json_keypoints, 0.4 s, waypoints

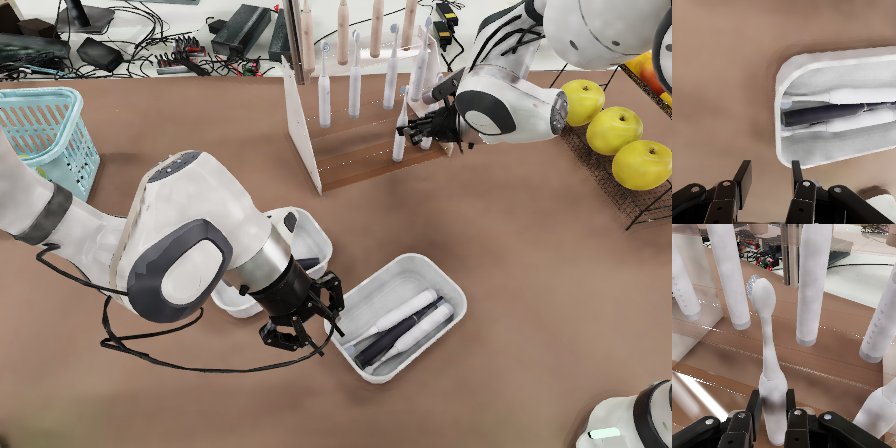R 638 -248 113, 60 53 -60, 67 -75 0, 23. L 141 -61 135, -21 -45 -87, 57 -78 27, 39. Camera -111 -69 769, 59 -1 -80, -2 -100 0
{"right": {"points": [565.7, -311.6, 185.0, 623.4, -231.7, 113.2, 652.0, -263.7, 113.3]}, "left": {"points": [166.2, -7.3, 239.1, 157.8, -84.4, 142.8, 124.1, -38.4, 127.1]}}

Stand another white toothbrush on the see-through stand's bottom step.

{"right": {"points": [567.8, -311.3, 173.7, 634.0, -240.5, 102.3, 647.2, -255.6, 102.5]}, "left": {"points": [166.0, -7.2, 238.8, 157.2, -83.9, 142.4, 123.6, -38.0, 126.9]}}
